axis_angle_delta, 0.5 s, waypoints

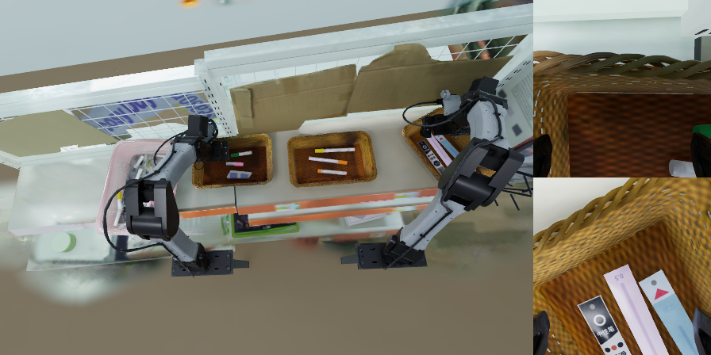R 395 -516 68, 23 -1 -97, -2 -100 0, 98. L 385 271 43, 31 1 -95, 3 -100 0, 98. Camera -24 -4 957, 31 8 -95, -4 -99 -10

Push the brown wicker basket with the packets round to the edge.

right position: -2.4 6.3 -2.4; rotation: 0.09 1.00 0.02 8.4
left position: 0.0 0.0 0.0; rotation: 0.15 0.51 -0.85 0.1; gripper: 9.8
